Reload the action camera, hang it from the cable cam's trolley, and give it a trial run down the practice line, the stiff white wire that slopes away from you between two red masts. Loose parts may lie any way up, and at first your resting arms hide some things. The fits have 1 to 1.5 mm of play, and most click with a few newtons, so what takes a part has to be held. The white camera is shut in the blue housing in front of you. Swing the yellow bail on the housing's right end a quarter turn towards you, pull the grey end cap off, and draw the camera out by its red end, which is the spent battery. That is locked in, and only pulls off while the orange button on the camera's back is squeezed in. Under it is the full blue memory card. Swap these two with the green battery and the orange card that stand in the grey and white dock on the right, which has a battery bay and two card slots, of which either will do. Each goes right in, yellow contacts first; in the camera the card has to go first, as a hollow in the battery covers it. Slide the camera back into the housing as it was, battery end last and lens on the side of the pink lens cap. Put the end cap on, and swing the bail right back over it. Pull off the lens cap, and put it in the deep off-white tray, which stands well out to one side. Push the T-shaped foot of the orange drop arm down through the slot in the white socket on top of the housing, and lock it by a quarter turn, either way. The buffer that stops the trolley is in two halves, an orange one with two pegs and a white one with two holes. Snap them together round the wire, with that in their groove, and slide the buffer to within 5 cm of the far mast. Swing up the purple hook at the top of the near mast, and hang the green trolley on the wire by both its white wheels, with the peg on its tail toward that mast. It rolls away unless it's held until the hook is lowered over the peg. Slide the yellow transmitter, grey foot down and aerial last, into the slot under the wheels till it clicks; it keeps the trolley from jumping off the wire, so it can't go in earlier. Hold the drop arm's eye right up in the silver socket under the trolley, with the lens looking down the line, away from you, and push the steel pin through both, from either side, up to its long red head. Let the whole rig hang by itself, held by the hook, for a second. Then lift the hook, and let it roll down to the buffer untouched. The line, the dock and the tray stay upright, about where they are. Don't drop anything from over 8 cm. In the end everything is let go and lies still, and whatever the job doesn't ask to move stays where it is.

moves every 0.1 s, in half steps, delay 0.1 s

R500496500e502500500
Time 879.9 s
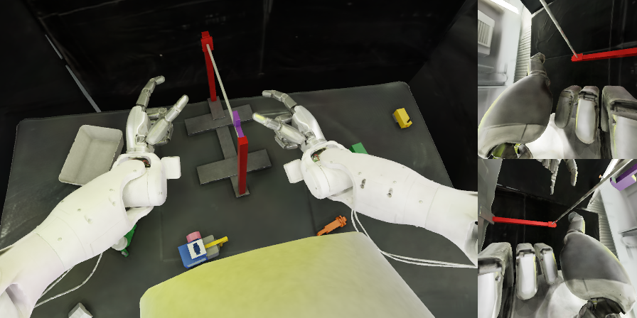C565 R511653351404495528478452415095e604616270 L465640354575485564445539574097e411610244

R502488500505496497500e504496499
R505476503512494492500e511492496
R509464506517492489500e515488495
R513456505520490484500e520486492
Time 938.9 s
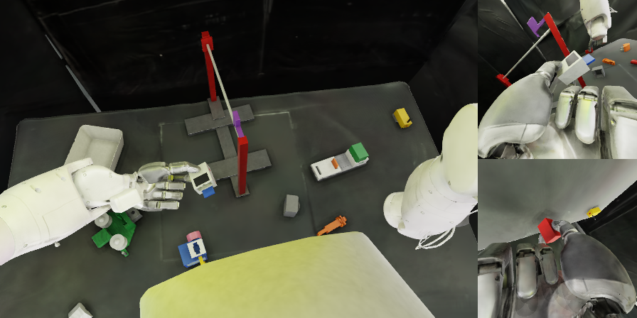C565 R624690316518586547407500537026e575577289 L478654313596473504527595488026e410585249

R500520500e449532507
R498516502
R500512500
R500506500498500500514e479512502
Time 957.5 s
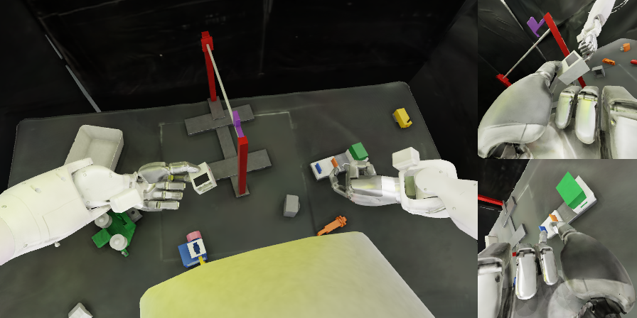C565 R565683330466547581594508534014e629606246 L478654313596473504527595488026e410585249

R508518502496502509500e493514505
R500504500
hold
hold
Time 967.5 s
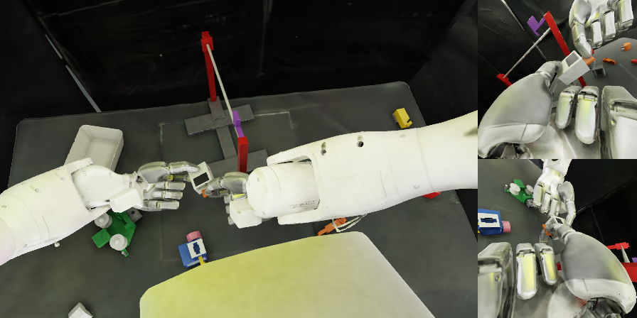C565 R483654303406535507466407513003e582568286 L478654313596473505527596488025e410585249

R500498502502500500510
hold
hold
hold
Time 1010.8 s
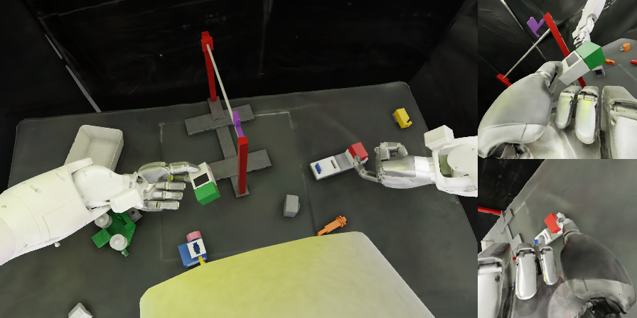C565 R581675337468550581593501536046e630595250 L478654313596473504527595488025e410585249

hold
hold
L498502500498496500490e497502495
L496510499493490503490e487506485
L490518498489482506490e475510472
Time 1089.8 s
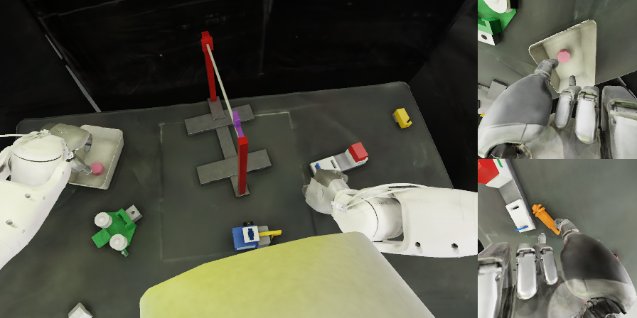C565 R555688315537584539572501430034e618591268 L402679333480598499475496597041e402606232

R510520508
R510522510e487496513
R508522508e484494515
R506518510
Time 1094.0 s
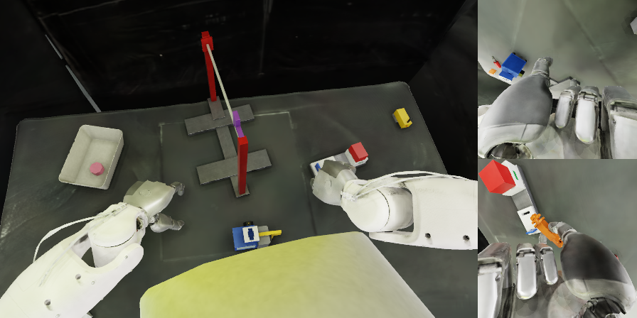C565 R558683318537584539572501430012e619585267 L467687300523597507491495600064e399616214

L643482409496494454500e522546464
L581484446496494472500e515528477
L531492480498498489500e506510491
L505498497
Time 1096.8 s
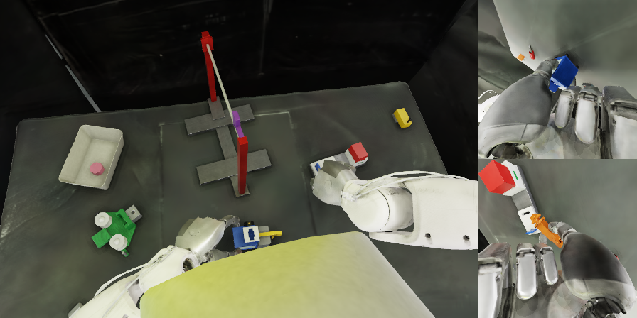C565 R558683318537584539572501430012e619585267 L497689284549587505488501599042e407629208

L500430502
L498456502e496496491
L498490502e502506490
L503502497
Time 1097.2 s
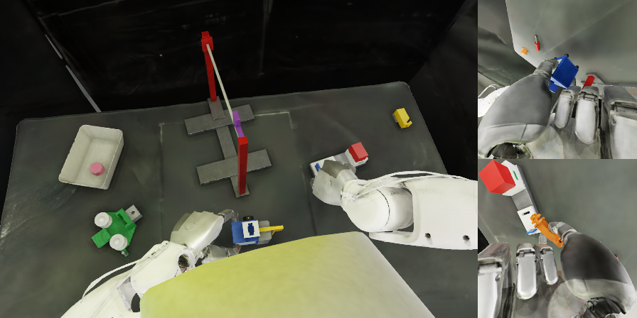C565 R558683318537584539572501430012e619585267 L496679285549587506488500599042e405627208

hold
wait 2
L505494505503498497490e505506497
L514486519511494486490e513518488
L521474535520488474490e526534475
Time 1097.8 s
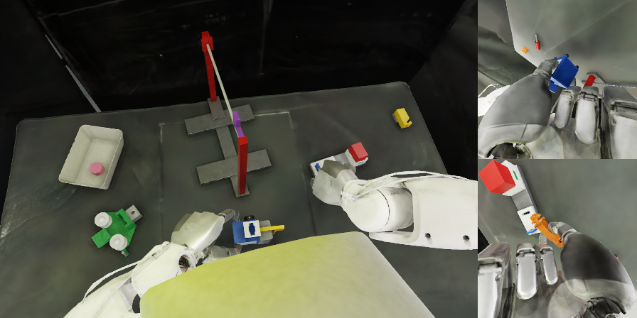C565 R558683318537584539572501430012e619585267 L497679286552585508486499599042e407629206

L519466545528480465490e540544460
L502464548535474463490e549550443
L477468540540468466490e559548429
L451480526541464472490e563540418
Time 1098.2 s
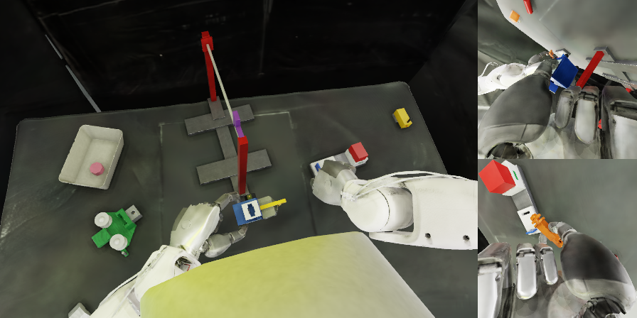C565 R558683318537584539572501430012e619585267 L498671296567565536468481593042e415637197

L431494507537462481490e566530414
L421506489533464491490e561518417
L426514475527468500490e555508426
L441516471520476504490e543502442
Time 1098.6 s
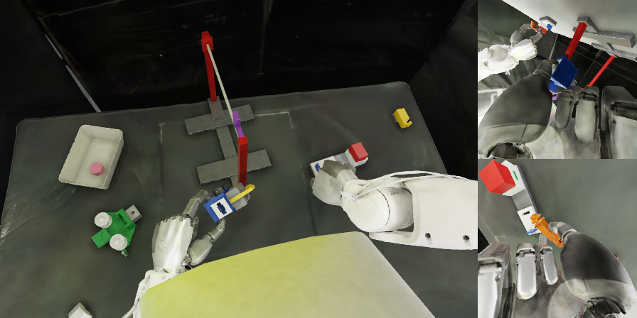C565 R558683318537584539572501430012e619585267 L483670297558544568443462573042e427643180

L464512478510486502490e526498465
L486506491502494500490e509498488
hold
hold
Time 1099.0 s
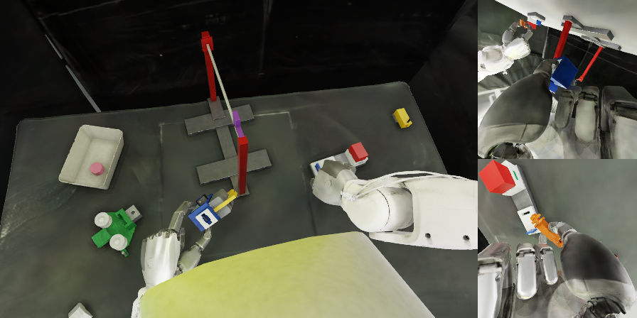C565 R558683318537584539572501430012e619585267 L477672293551540576437457565042e433643173

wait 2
R493500496500500502490e500502500
R474494488496498507490e503508497
R450484477491496514490e506514493
R429472468485494521490e508518490
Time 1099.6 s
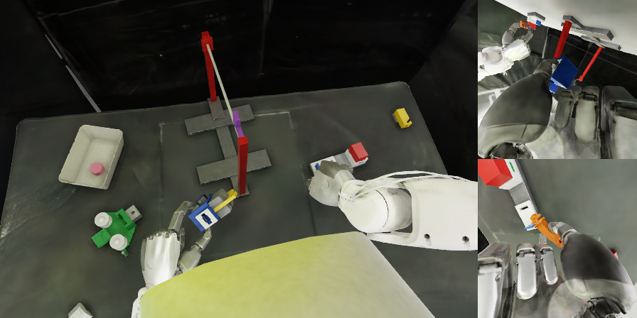C565 R554682316533587538573503431012e619586266 L477672293551540576437457565042e433643173

R416460461484492527490e511522486
R413448456483492529490e514524483
R414434452483490529490e515524479
R422424452485486530490e515522477
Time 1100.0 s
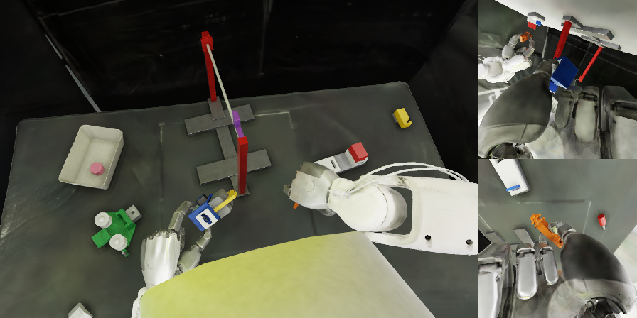C565 R536672308512595528575510435012e622590263 L477672293551540576437457565042e433643173

R435418453488484528490e518518473
R446416455491486525490e516516473
R460420458493486521490e516514475
R471430463494486517490e513508476
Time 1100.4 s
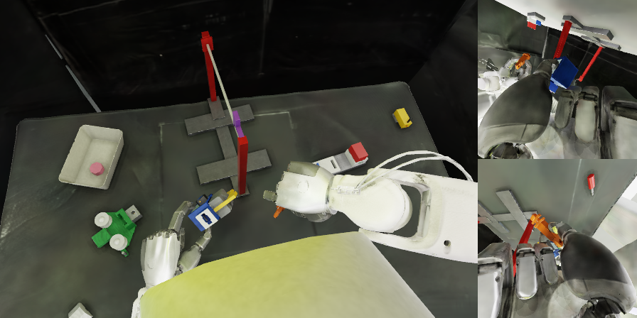C565 R522654298490597521580520443012e625594258 L477672293551540576437457565042e433643173

R480444469497488514490e510506482
R489458477498490510490e509504486
R495476487499494506490e506502491
R497492495e503500497
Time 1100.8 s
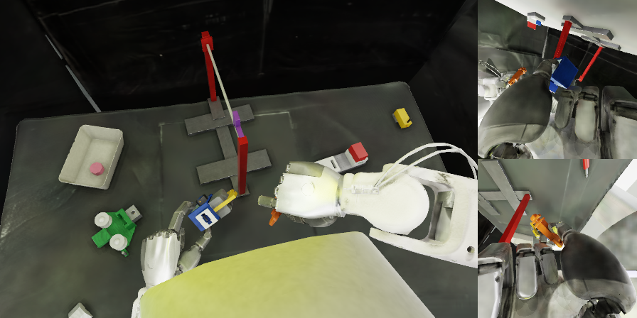C565 R519644293480596517582526449012e627595255 L477672293551540576437457565042e433643173

hold
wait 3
R489496502498500502490
R479492504493500505490
R474490505491502504490
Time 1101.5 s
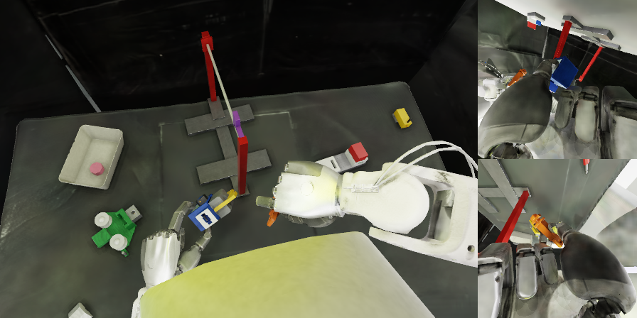C565 R517642292478596515582526449012e626596256 L477672293551540576437457565042e433643173

R472492506491502504490
R472492506493500505490
R474490505493500505490
R474490505493500505490
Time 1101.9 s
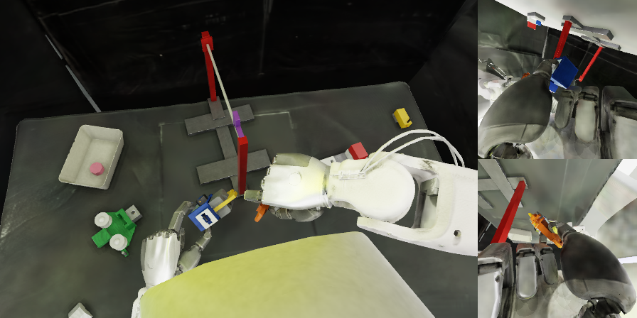C565 R511641293475596509580526447012e623597260 L477672293551540576437457565042e433643173

R473496500492500507490
R473498494492498507490
R473500492492498508490
R473500492494498509490
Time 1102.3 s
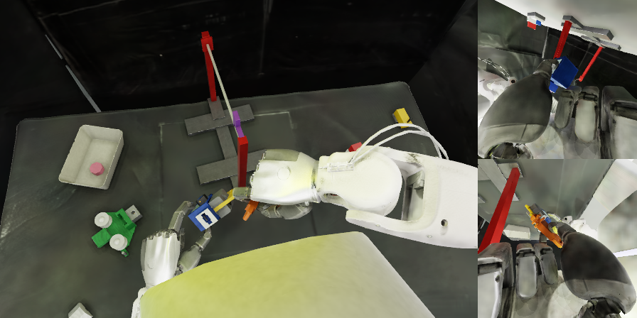C565 R506640293471596504580527446012e620599264 L477672293551540576437457565042e433643173

R473500492494500507490
R473500492492500508490
R475500492492498508490
R475502491494500507490
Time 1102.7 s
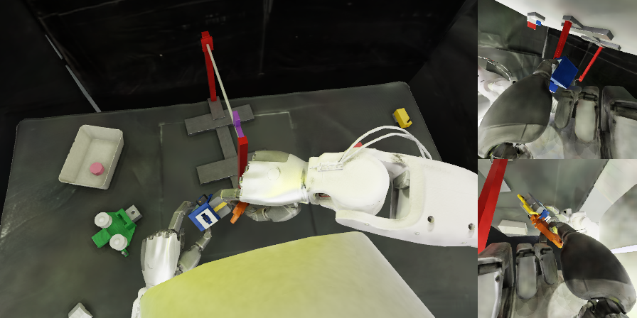C565 R500640291465594499578529445012e617602266 L477672293551540576437457565042e433643173

R476504487496502509490
R476506487495504511490
R474506486496504509490
R474506486496502509490
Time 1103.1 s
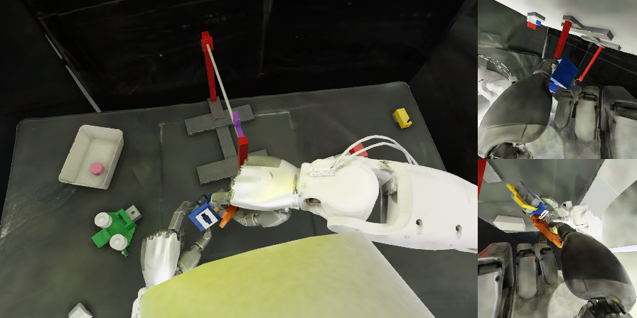C565 R495640289458591496575532442012e615605267 L477672293551540576437457565042e433643173

R474504486495502511490
R483504492498504508490
R484506490498504508490
R482508488498506510490
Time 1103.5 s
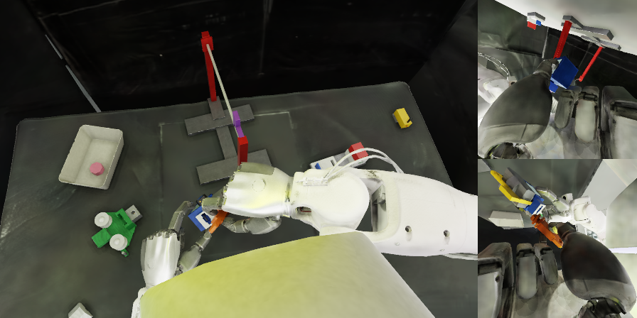C565 R490641287452588495571536439012e613608268 L477672293551540576437457565042e433643173

R482510488498506508490
R484510490500506508490
R484508490500504508490
R486506491499504506490
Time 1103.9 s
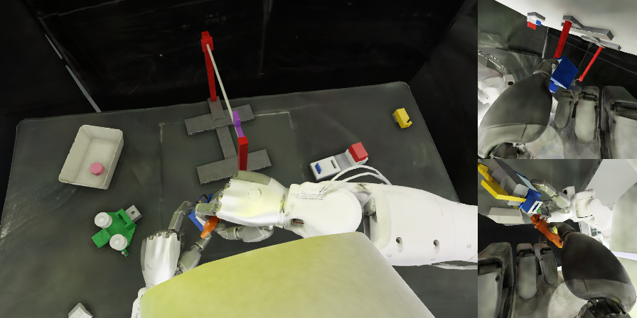C565 R486643284446584497566540436012e612611267 L477672293551540576437457565042e433643173

R487506493499504506490
R489506494499504506490
R493504496
R495506497502502502490
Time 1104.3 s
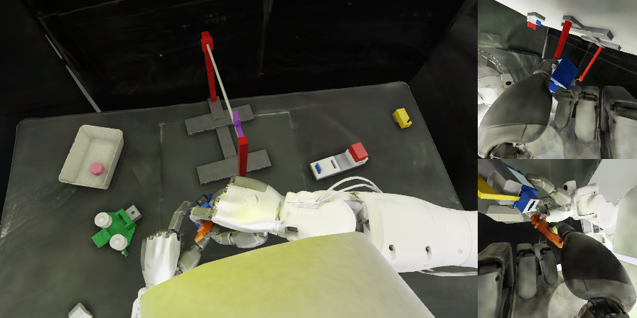C565 R484644283443582498562542434012e610613267 L477672293551540576437457565042e433643173

R494508499502504502490
R496508499499504504490
R496508499
R496508501502502502490
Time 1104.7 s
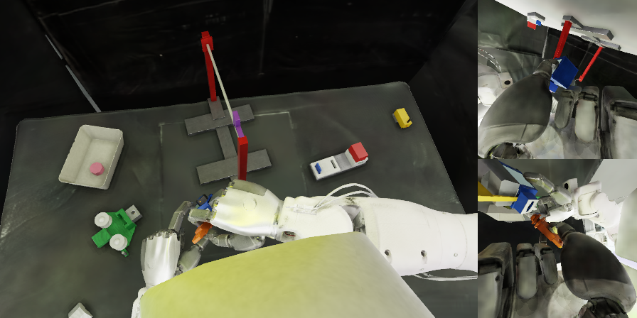C565 R483646283441581499560543433012e610615267 L477672293551540576437457565042e433643173

R496506501
R496506499500502502490
R496506499500504502490
R496506499
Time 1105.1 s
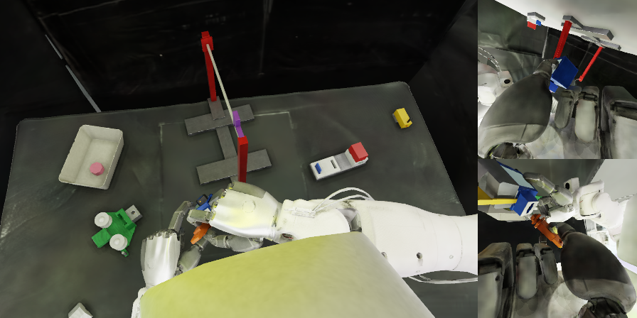C565 R482647283440580500558544432012e609616266 L477672293551540576437457565042e433643173

R496506499502502502490
R496506501
R498506500500502502490
R498506500499502504490
